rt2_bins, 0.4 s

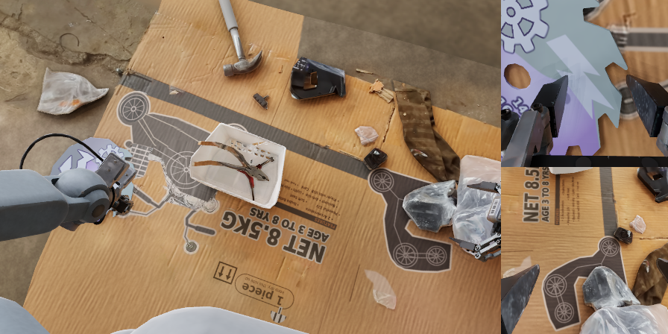R 426 -282 262, 24 60 -76, 97 -12 21, 100. L 342 405 23, 26 10 -96, -33 -93 -18, 51. Camera 97 22 1197, 32 9 -94, 26 -97 0

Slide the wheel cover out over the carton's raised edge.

0 128 128 128 128 128 128 0 128 131 128 128 128 128 128
